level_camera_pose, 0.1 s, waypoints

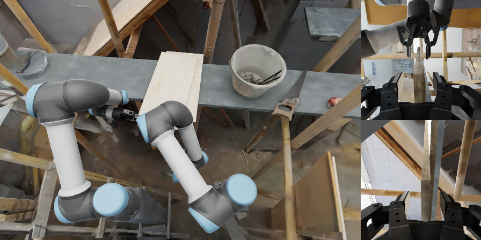R -74 1050 495, -17 -4 98, 1 100 4, 42. L -254 1050 546, 97 0 -24, 1 100 4, 43. Camera 1049, -2 89 45, 100 2 0
R481762374483496598501600504042 L437762386597500476501600504043

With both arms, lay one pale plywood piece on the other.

R479761363471496596500600504042 L425761387597500476501600504043
